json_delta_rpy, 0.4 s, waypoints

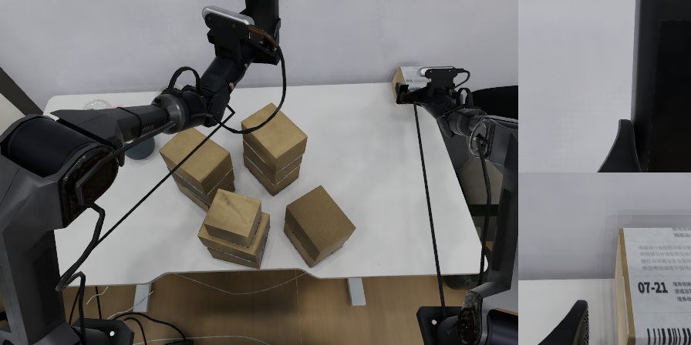R 642 -450 74, 90 1 -43, 1 -100 0, 99. L 548 -5 373, 87 -49 8, -49 -87 0, 62. Camera -1 3 770, 48 1 -88, -3 -100 -3

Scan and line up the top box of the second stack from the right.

{"right": {"position": {"x": -102.2, "y": 111.4, "z": 77.7}, "rotation": {"roll": 3.0, "pitch": 1.1, "yaw": 13.4}}, "left": {"position": {"x": 0.0, "y": 0.0, "z": 0.1}, "grip": 0.45}}
